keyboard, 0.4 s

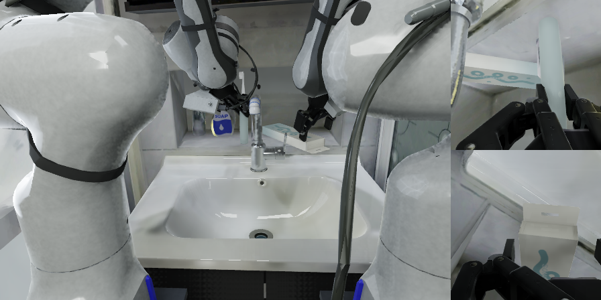R 247 278 877, 1 91 41, -88 20 -43, 89. L 45 224 969, 51 70 50, -70 0 71, 24. Camera 375, -2 34 94, 100 5 0

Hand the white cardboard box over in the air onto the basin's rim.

L> x24
